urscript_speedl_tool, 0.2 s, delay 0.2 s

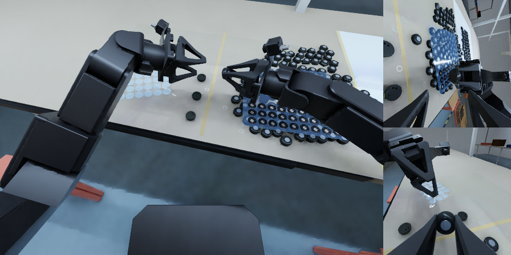R 98 312 342, -87 14 48, 48 -2 88, 24. L 15 299 352, 93 35 14, 37 -90 -22, 53. Base. Camera 422, 0 87 50, 100 0 0

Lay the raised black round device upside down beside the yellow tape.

speedl(in_tool([0.076, -0.069, 0.041, 0.04, 0.77, 0.02]), a=5) # right
rq_move(221) # right
speedl(in_tool([-0.004, 0.048, 0.003, -0.61, 0.00, -0.41]), a=5) # left
rq_move(117) # left
set_base([0.000, 0.000, 0.00])
